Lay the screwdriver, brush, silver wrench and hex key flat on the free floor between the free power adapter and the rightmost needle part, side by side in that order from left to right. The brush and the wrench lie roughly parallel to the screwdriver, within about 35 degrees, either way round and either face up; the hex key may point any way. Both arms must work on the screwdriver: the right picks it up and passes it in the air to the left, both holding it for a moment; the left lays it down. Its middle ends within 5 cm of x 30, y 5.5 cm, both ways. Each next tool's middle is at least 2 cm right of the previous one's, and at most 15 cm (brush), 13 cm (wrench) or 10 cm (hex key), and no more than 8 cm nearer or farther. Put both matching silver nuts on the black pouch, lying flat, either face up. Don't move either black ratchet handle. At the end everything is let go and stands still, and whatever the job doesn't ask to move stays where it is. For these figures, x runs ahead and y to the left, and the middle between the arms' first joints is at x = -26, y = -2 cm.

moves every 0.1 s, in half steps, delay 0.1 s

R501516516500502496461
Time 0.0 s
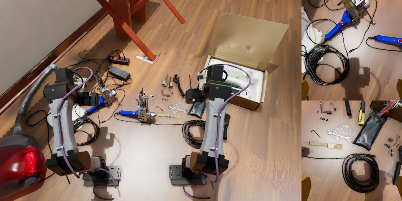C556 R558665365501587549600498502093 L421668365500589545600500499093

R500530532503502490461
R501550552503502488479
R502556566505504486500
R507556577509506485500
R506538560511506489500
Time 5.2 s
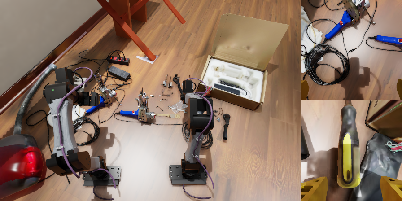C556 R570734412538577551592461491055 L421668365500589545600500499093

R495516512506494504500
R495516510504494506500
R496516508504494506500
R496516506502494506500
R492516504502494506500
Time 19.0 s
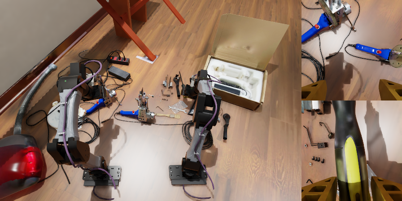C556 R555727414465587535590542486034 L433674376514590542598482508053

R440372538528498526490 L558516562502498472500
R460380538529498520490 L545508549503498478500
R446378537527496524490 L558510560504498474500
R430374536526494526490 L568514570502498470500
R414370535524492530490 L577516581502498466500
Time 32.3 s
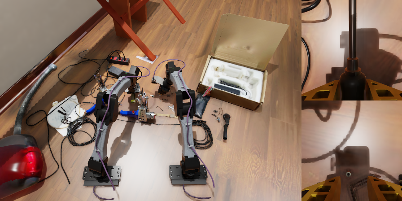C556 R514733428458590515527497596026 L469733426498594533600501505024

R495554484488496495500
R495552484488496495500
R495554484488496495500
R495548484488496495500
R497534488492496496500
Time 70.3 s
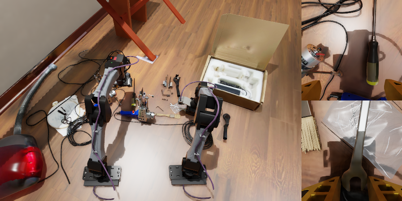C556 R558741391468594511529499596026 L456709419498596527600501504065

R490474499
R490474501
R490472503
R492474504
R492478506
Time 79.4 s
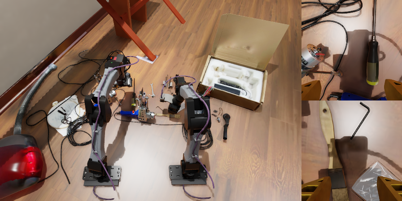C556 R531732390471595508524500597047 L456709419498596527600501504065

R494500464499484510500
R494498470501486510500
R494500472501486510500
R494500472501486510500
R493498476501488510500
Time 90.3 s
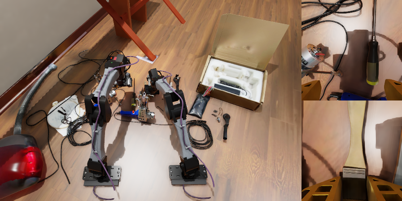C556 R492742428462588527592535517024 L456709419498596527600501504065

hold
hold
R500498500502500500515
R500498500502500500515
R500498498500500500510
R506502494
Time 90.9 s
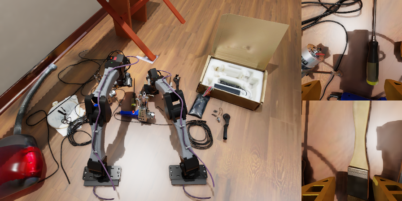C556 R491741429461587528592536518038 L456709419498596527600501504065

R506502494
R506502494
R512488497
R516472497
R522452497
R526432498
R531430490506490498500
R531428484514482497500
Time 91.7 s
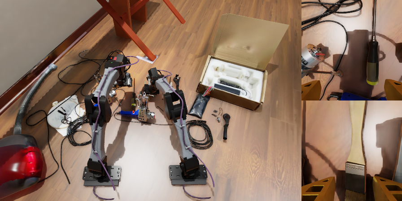C556 R493740428462589526592535516038 L456709419498596527600501504065

R538438462522468497500
R543440455530460498500
R545442457538452500500
R540440468544450505500
R528436474548446507500
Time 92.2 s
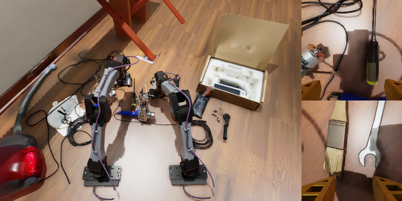C556 R503739417464590524591528532038 L456709419498596527600501504065

R518436473548444507500
R510436471548444505500
R506436468548444505500
R504442468548446505500
R502446472546450505500
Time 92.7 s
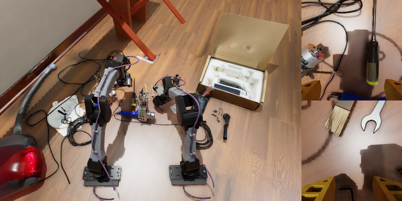C556 R510737407458586528578519559038 L456709419498596527600501504065

R497450484540458506500
R492458492534464508500
R490466497530470508500
R492470496526474508500
R492470496524478507500
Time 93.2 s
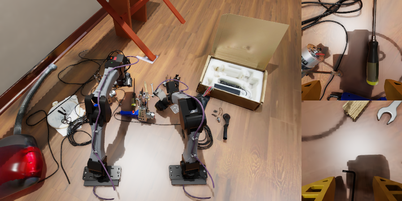C556 R512738402454583531566509575038 L456709419498596527600501504065

R492466500523480509500
R492464500523482509500
R492466500523482509500
R490464501521484509500
R488460505519486511500
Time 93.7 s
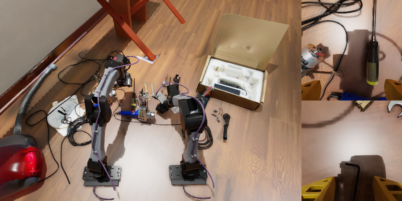C556 R513741399453583531561505579038 L456709419498596527600501504065

R487456509517488511500
R489454509515490511500
R490456507513492511500
R490456507513492511500
R490462505511492509500
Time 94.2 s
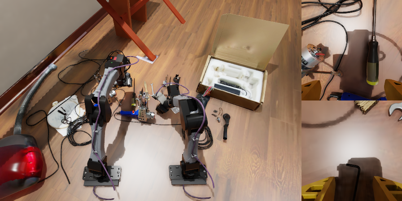C556 R512739400451581533558502581038 L456709419498596527600501504065

R492478502508494506500
R496494498
R500504496
R502504498
hold
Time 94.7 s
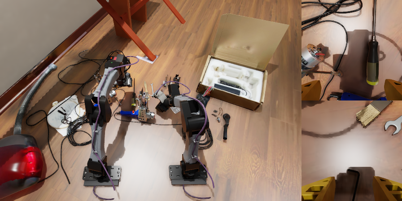C556 R511735400447577535556501583038 L456709419498596527600501504065

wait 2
R500514500
R500526502
R502536502
R500544502
R500548500
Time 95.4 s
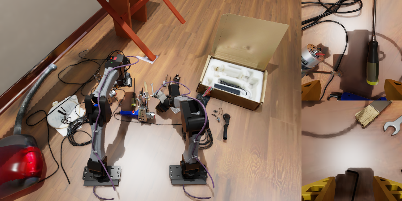C556 R511736400446576537556499583038 L456709419498596527600501504065

R502552496494502498500
R502548496494502498500
R502546496494502498500
R502540496494502498500
R504542492492502498500
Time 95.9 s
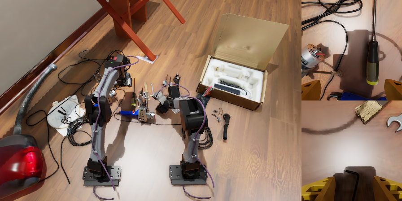C556 R511739401446576537556499583038 L456709419498596527600501504065

R507542490492502498500
R507542490492502498500
R507540490492502498495
R506534494494500498495
R504532494494500498490
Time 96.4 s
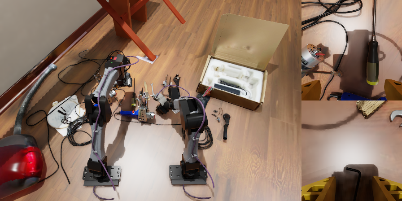C556 R511742400447576537556499583035 L456709419498596527600501504065

R504532494494500498492
R502532492492500498489
R502528492492500500493
R504524492494502498489
R506524492494502496492
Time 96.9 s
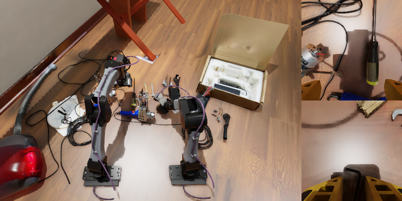C556 R511743400445575537555500583019 L456709419498596527600501504065

R506524492494502496490
R509524491492502494493
R509522491492504494494
R509522489492502494494
R509522489492502494490
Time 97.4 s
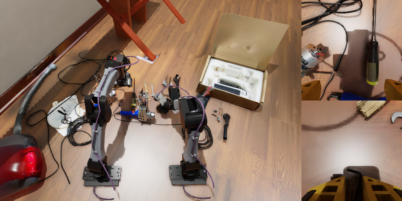C556 R511743401444574537555499584015 L456709419498596527600501504065

R509522489492502494490
R509522489492502494490
R509522489492502494490
R509522489492502494490
R509522489492502494490
R509522489492502494490
R509522489492502494490
R509522489492502494490
R509522489492502494490
R509522489492502494490
R509522489492502494490
R509522489492502494490
R509522489492504494490
R506494494492502494490
R502466500492502494490
R501450518492508496490
R500434540496514496490
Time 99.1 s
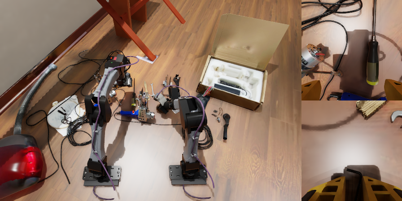C556 R511743401445576536555500583015 L456709419498596527600501504065

R498436568500518498490
R495444590504522502490
R491460588502522504490
R491470584500524504490
R489468587500524504490
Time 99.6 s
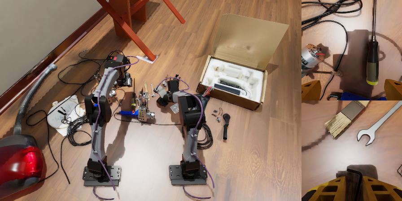C556 R512738413451577541563499578015 L456709419498596527600501504065

R487458587504522504490
R484450591506524504490
R483448589504524504490
R481450585504522504490
R484468573504520506490
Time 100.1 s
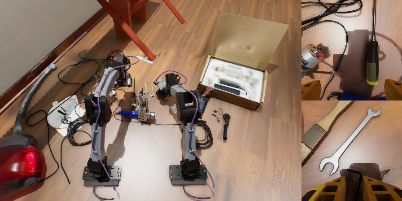C556 R512737430457577547572498569015 L456709419498596527600501504065

R485484557502518506490
R485490545502516504490
R484492533502512504490
R482484525506508504490
R481478521508504504490
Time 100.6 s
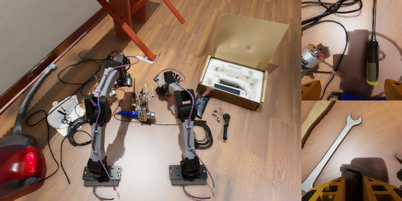C556 R512742437461578549578500563015 L456709419498596527600501504065

R483474521508504504490
R483480521508504504505
R483486519508504504500
R483492519508502504500
R483496515506502504500
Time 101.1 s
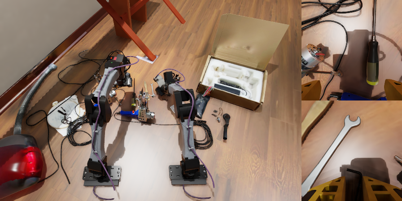C556 R512743438461577551578499562015 L456709419498596527600501504065

R483500511
R486500507
R486502503
R486502501
R486502501
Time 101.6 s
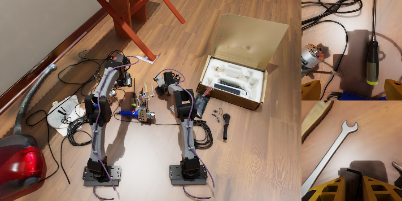C556 R512743440460575553578498562015 L456709419498596527600501504065

R486502499
R486502499
R488502499
R488502499
R490502499
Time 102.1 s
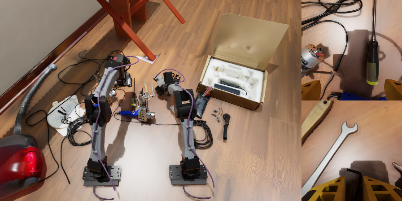C556 R511743440460575553579499561015 L456709419498596527600501504065

R492502500
R494502498
R498502498
hold
hold
R500502496
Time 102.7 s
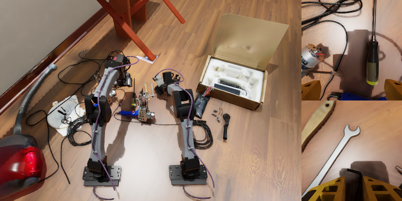C556 R510743440460574553579499561015 L456709419498596527600501504065

R502502496
R502502496
R500502496
R500502496
R500502496
R502502496498500498515
R500502496498500498515
R500500498500500500510
hold
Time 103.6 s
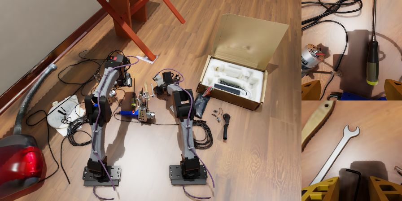C556 R510743441460574554579499561028 L456709419498596527600501504065

hold
R500502496
R500486496
R500472496
R498446496
R498422498
R511398489498506500537
R523374483498514498537
R552354469498526496520
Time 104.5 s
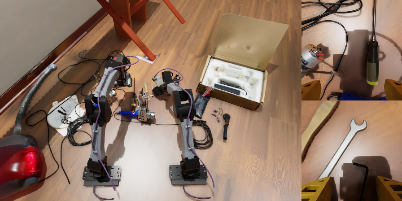C556 R510742437461579547579502561055 L456709419498596527600501504065

R549362489508524498500
R567356480510528499500
R576376473508530498500
R587388459502534498500
R588390465504534496500
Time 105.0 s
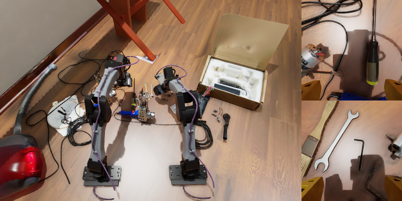C556 R516729428469585544585504552064 L456709419498596527600501504065

R586390467506534496500
R584392463506534496500
R583398459506534496500
R585398457506534496500
R585402457506534494500
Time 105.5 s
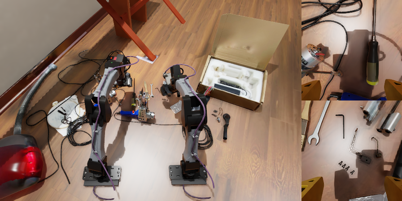C556 R529720418480589541593504536064 L456709419498596527600501504065

R581406459506532494500
R566418470508526496500
R558426473508524496500
R551432477508522496500
R549432479510522497500
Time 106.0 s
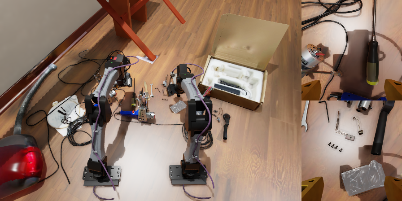C556 R538713410488592538597503524064 L456709419498596527600501504065

R549428485512520497500
R545428489514518497500
R541430492516516497500
R538430496518516497500
R536428498518516497500
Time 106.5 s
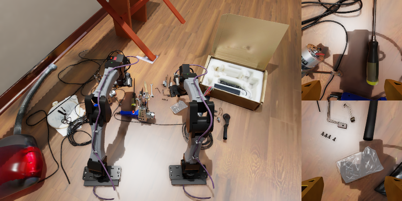C556 R542712406492594533598502517064 L456709419498596527600501504065

R538428498518516497500
R536430500518514497500
R532430506520512497500
R527430510522510497500
R525430514524510499500
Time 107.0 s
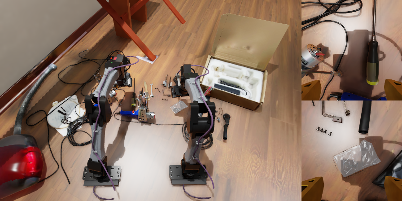C556 R545711403494595530599502514064 L456709419498596527600501504065

R525428516526508500500
R525428516526508500500
R519434515524508499500
R511454515518504499500
R503474516512502499500
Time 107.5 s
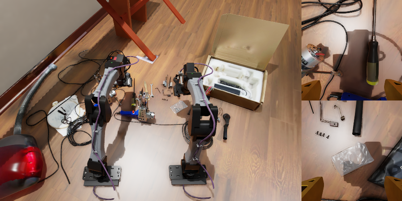C556 R547705403495593537599501510064 L456709419498596527600501504065

R501490516508500498500
R501492516506500498500
R501494512
R500496508
R500502504
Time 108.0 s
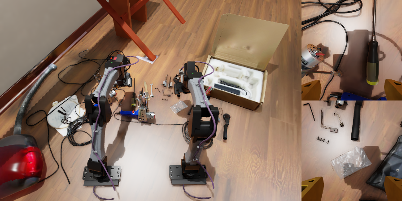C556 R548702404496591541600500510064 L456709419498596527600501504065

hold
hold
hold
hold
hold
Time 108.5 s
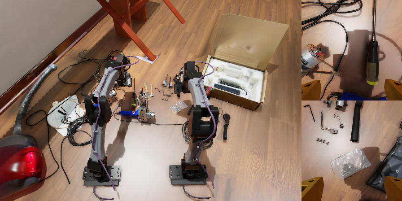C556 R548702405496591541600500510064 L456709419498596527600501504065

hold
hold
hold
hold
hold
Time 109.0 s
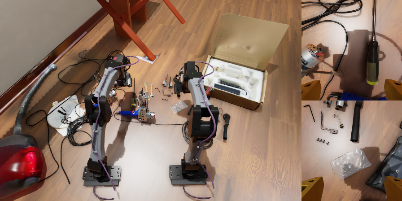C556 R548702405496591541600500510064 L456709419498596527600501504065

hold
hold
hold
hold
hold
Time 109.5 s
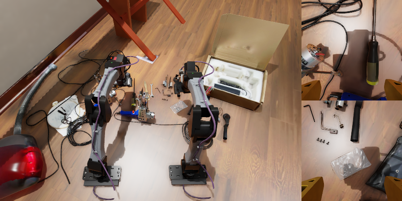C556 R548702405496591541600500510064 L456709419498596527600501504065

done
